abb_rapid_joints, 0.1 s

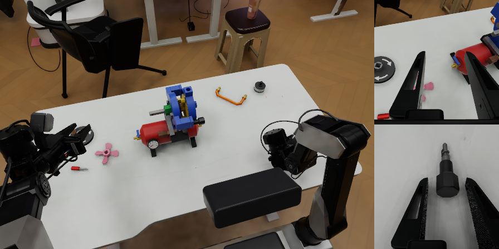R joints 11 115 -14 -46 -58 48, 292 -422 12, 48 -78 -40, -85 -52 1, 40. L joints 11 90 -61 -3 -39 6, 390 289 247, 81 -50 -31, -46 -87 19, 42. Camera -51 109 805, 55 -16 -82, -27 -96 0
T_ROB_R: MoveAbsJ [11.0,114.9,-14.4,-46.0,-58.2,48.4], vmax, fine, tool0;
T_ROB_R: g_MoveTo 40.2;
T_ROB_L: MoveAbsJ [11.0,90.1,-61.0,-2.6,-39.1,6.0], vmax, fine, tool0;
T_ROB_L: g_MoveTo 42.0;

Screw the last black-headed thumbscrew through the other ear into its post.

T_ROB_R: MoveAbsJ [11.0,114.9,-14.4,-46.1,-58.2,48.3], vmax, fine, tool0;
T_ROB_R: g_MoveTo 35.3;
T_ROB_L: g_MoveTo 42.2;
